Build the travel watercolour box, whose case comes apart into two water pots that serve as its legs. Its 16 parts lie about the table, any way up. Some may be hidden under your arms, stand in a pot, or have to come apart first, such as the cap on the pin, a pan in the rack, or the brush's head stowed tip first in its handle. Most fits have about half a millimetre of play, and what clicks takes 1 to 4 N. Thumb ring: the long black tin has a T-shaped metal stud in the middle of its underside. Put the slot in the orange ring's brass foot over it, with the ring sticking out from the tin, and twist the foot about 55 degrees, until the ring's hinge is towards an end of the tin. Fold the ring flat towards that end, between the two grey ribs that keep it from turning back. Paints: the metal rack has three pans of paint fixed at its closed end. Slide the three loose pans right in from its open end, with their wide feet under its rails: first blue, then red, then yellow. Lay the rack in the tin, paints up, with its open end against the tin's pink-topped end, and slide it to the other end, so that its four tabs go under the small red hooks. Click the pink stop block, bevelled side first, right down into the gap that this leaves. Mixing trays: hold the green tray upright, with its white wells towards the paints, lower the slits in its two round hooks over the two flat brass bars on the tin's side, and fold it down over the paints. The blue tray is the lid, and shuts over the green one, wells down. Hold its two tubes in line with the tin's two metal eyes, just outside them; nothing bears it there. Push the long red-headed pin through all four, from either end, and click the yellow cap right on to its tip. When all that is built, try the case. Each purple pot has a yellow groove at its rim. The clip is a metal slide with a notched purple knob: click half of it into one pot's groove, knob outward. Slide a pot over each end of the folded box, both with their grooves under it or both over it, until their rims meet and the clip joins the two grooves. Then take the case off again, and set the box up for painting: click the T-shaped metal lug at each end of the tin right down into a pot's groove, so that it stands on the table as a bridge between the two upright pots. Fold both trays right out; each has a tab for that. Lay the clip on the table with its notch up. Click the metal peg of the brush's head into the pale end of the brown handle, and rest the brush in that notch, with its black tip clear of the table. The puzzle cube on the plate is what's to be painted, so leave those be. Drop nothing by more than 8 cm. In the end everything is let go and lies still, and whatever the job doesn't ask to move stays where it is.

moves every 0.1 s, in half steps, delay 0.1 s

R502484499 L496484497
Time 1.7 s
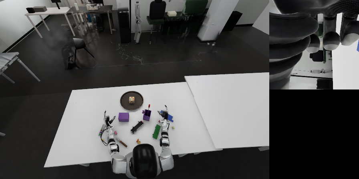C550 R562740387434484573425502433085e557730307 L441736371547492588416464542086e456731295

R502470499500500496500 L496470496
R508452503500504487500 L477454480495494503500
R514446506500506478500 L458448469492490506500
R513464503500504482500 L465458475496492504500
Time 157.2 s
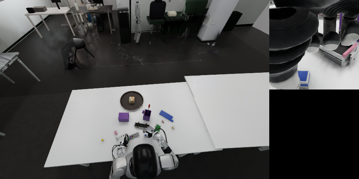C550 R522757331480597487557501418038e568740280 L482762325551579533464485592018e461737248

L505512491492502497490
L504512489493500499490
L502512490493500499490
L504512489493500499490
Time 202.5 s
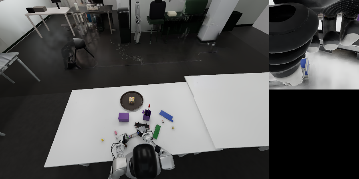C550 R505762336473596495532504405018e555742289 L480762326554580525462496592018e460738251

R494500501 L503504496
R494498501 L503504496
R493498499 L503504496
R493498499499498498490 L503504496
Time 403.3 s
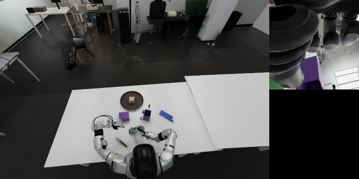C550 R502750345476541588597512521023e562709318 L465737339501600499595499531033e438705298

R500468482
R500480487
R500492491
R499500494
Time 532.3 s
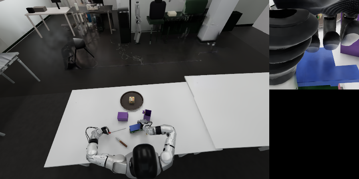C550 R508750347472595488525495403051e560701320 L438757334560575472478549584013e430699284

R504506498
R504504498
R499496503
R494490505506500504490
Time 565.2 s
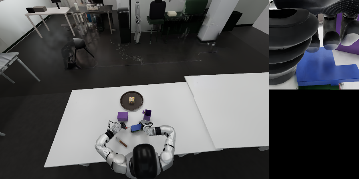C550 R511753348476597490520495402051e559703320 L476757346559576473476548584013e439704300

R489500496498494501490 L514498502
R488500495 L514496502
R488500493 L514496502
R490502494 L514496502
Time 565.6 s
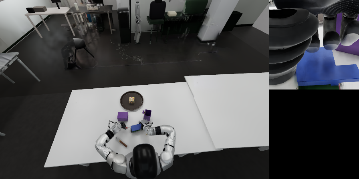C550 R511753348477597489521494402051e560702320 L476757346559576473476549584013e440704300

R490502494 L514496502
R490502494 L514496502
R490502494 L514496502
R490502494 L514496502
R490502494 L514496502
R490502494 L514496502
R490502494 L514496502
R490502494 L514498502
R490502494 L514496502
R490502494 L514496502
R490502494 L513498500
R490502494 L514496502
R490502494 L514496502
R488500495496498502490 L514498502
R488500495494498501490 L516496501
R487500495491498500490 L517496503
R487498495489496501490 L519496502
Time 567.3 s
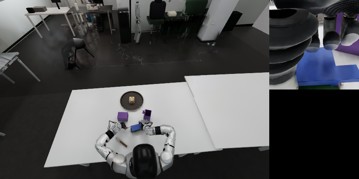C550 R510753348478597489521493402051e559702320 L476757346559576473476548584013e440704300

R487498495489496501490 L519496502
R487498495489496501490 L516496501
R487498495492496502490 L516496501
R486498494495496503490 L516496501
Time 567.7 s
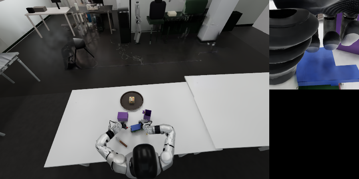C550 R510753349479596484520488403051e558700321 L477757346559577474476548585013e440704300

R488500493500496504490 L516496501
R488500493503496505490 L518496500
R487500491505496506490 L516496501
R487502491505496506490 L517496498
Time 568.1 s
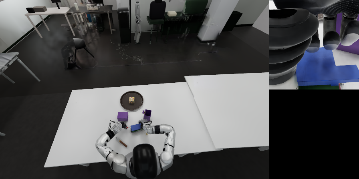C550 R510753349479597485520489403051e558700321 L477757347559577474476548585013e440704301

R487502491505496506490 L518496500
R487502491507496505490 L518496500
R488502493504496504490 L515496499
R488502493 L513496500
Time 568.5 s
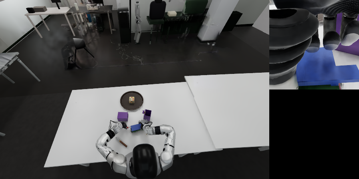C550 R510753348478597489520493402051e559702321 L478757347559576473476548584013e441704301

R488500493 L513496500
R486500494 L513496500
R486500494 L512496501
R487500495 L513496500
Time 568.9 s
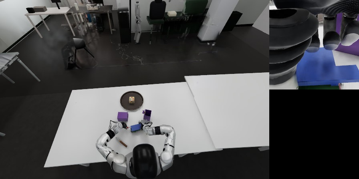C550 R510753348478597489520494402051e559702321 L478757347559576473476548584013e441704301

R487500495 L512496501
R487500495498496505490 L512496501
R488502493 L512498501
R486500494 L512498501
R487500495 L512498501
R487500495 L512498501
R487500495 L511496499
R488500493 L509498500
R486500494 L509498500
R487500495 L509496500
R487500495 L509498500
R487500495 L509498500
R488500493 L509498500
R488500495 L507498501
R486500494 L506498499
R486500494 L506498499
R487500495 L506498499
R487500495 L506498499
R487500495 L506498499
R487500495 L504498500
R487500495 L504498500
R486500494 L504498500
R487500495 L504498500
R487500495 L504498500
R487500495 L504498498
R486500494 L504498498
R486500494 L504498500
R487500495 L504498500
R487500495 L503498501
R488500495 L507498501
R488500495 L510498502
R488500495 L514498502
R488500495 L515498504
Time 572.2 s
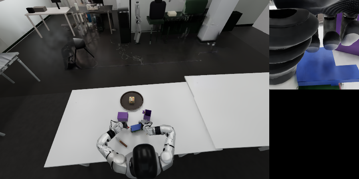C550 R510753348478597489520494402051e559702320 L480757347559576473477548585013e441705302

R488502495 L515498504
R491502495 L515498504
R491502495 L513498503
R491502495 L513498503
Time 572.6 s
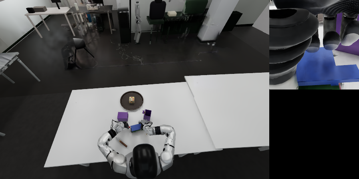C550 R510753348477597489521494402051e559702320 L482757348560576473477548585013e443705303

R491500495 L510498502
R491500495 L510498502
R491502495 L510498502
R491502495 L511498504
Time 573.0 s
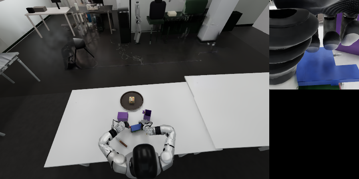C550 R510753348477597489521494402051e559702320 L484757348560576473477548585013e444705304

R491500495 L508498503
R488500495 L508498503
R488502495 L507498501
R488500495 L507498501
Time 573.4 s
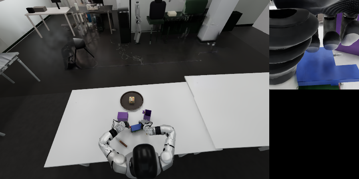C550 R511753348477597489520494402051e559702320 L484757348559576473477549584013e444705304

R488500495 L507498501
R488502495 L507498501
R488500495 L507498501
R488500495 L507498501
R488500495 L507498501
R488502495 L507498501
R488502495 L507498501
R488500495 L507498501
R488500495 L507498501
R488500495 L507498501
R488502495 L507498501
R491502495 L507498501
R494500496 L505498502
R496500497 L505498502
R496500497 L505498502
R495500498501496502521 L504498503
R494500496501496502521 L504498503
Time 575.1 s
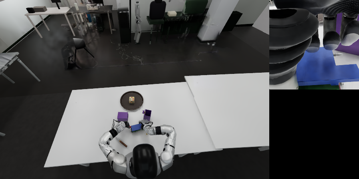C550 R511753348477597489521494402051e560702320 L484757348560576473477549584013e444706304

R495500498501498502514 L502498504
R494484514509500505500 L482502504501496506490
R495484516511500504500 L480502505501494506490
R495484516508500503500 L482502504501496506490
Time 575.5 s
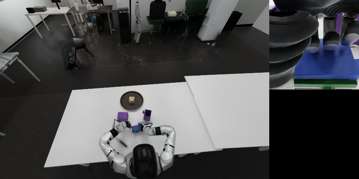C550 R510756345478596483523489403064e559702320 L488757348561573470482549585013e445706305

R496486515508502503500 L484502504500496504490
R497488513505502502500 L487502502
R500492509 L491502500
R500496504 L494502501
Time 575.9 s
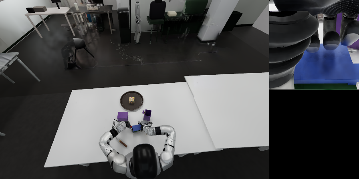C550 R510754346476596486523491403064e559702320 L487756348561574471480549585013e445706305

L496502500
hold
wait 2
R502484499
R505468502
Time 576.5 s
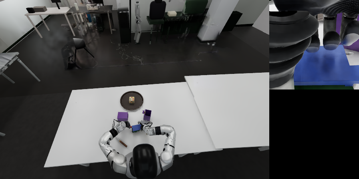C550 R510753347476596487523492403064e560701320 L486757348561574471480549585013e444705304

R509460500
R510464497497498499500
R526472503504490496500
R541478511509482491500
